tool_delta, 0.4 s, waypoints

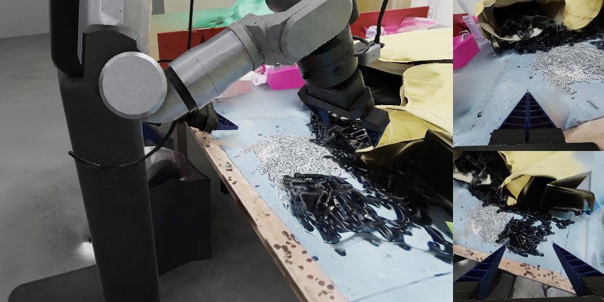R 228 341 670, 45 81 36, 62 0 -78, 103. L 25 526 1066, 91 38 19, 14 14 -98, 3. Camera 556, 0 50 87, 100 0 0

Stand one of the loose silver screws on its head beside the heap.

L493497506498509484497
